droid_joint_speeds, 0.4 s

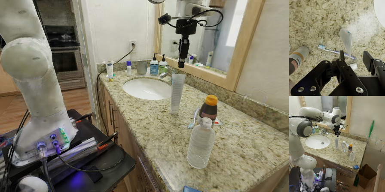R joints -18 -5 -14 -121 -1 117 25, 443 -284 241, 0 0 -100, 85 53 0, 40. Camera -97 -567 382, 67 60 -45, 67 -74 1

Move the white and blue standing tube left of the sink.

[0.02, 0.00, -0.02, 0.00, 0.00, 0.00, 0.00, 0.54]
